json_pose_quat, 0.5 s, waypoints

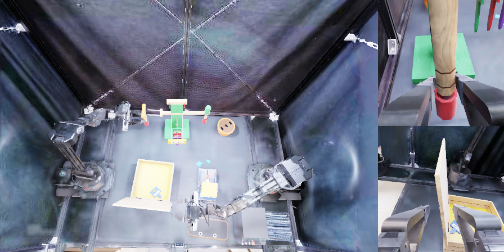R -159 38 242, 8 94 -33, 99 -3 15, 35. L 314 219 141, 3 -96 -28, -100 -4 0, 18. Camera -228 18 1229, 42 -4 -91, 1 -100 5
{"right": {"position": [-0.159, 0.038, 0.242], "rotation": [0.356, -0.554, -0.599, -0.456], "gripper": 0.035}, "left": {"position": [0.314, 0.219, 0.141], "rotation": [0.417, 0.576, -0.555, 0.431], "gripper": 0.018}}

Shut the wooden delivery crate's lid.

{"right": {"position": [-0.120, 0.043, 0.233], "rotation": [0.415, -0.588, -0.540, -0.436], "gripper": 0.018}, "left": {"position": [0.317, 0.219, 0.148], "rotation": [0.420, 0.573, -0.549, 0.440], "gripper": 0.000}}
